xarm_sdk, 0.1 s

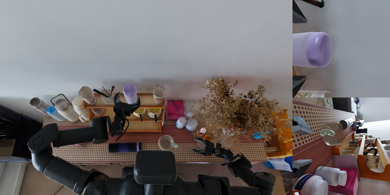R 272 -281 63, 32 91 -26, 94 -33 0, 56. L 477 142 391, 97 -22 -9, -22 -97 -1, 103. Camera 63 24 1302, 40 3 -92, 5 -100 -1
right.set_servo_cartesian([272.4, -280.7, 63.4, 179.5, -74.8, 70.9])
right.set_gripper_position(447)
left.set_servo_cartesian([477.2, 142.1, 391.0, -176.7, -85.1, -16.3])
left.set_gripper_position(825)

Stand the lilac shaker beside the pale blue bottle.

right.set_servo_cartesian([272.4, -280.8, 63.5, 179.6, -74.8, 70.9])
right.set_gripper_position(439)
left.set_servo_cartesian([486.7, 139.3, 390.3, -176.4, -85.2, -16.7])
left.set_gripper_position(822)
